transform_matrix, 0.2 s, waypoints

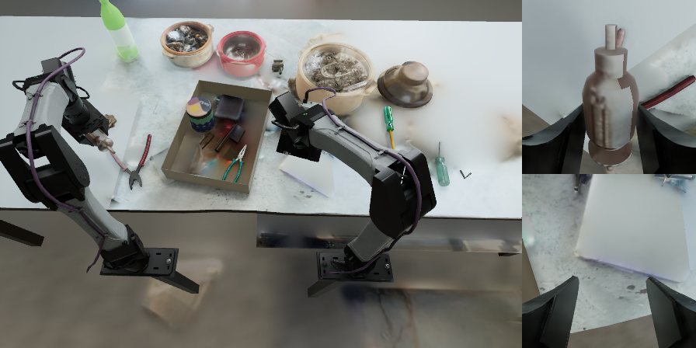R 306 -151 113, 47 -17 -87, -29 -96 3, 70. L 345 471 126, 20 27 -94, 77 -63 -1, 48. Camera -150 -46 845, 46 1 -89, 2 -100 0
right matrix: 0.835 -0.293 0.467 0.306 -0.238 -0.956 -0.174 -0.151 0.497 0.034 -0.867 0.113; gripper: 0.070
left matrix: 0.600 0.774 0.203 0.345 0.726 -0.633 0.268 0.471 0.336 -0.013 -0.942 0.126; gripper: 0.048

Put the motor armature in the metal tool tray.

right matrix: 0.820 -0.267 0.507 0.313 -0.228 -0.964 -0.138 -0.185 0.525 -0.002 -0.851 0.129
left matrix: 0.585 0.771 0.253 0.341 0.708 -0.637 0.305 0.434 0.396 0.000 -0.918 0.151; gripper: 0.004
